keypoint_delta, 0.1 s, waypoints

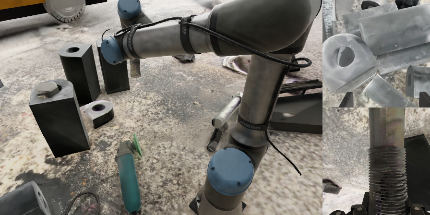R -125 393 913, -8 77 64, -99 -1 -11, 43. L -673 298 24, -30 90 32, 71 -1 70, 88. Camera 713, 0 63 78, 100 0 0

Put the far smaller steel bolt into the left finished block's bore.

R488493503459499496537500505
